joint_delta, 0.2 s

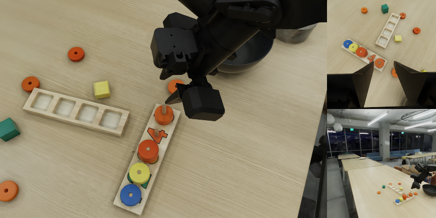R joints -22 115 99 -47 -19 -33, 473 -133 108, 52 14 -84, 27 -96 1, 47. Camera 456 129 549, 4 -44 -89, -100 -9 -1

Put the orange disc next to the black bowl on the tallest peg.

R509484460545549598501
